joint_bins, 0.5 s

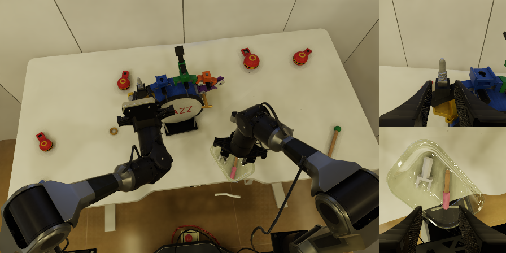R joints 26 97 -61 5 62 40, 251 -163 87, -7 6 -100, -32 -95 -3, 47. L joints -56 103 -60 -79 -65 49, 400 86 226, 97 16 -17, 16 -99 0, 29. Camera -7 -15 868, 43 -3 -90, -7 -100 -1

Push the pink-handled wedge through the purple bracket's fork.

126 130 130 130 129 128 121 128 128 128 128 128 128 75
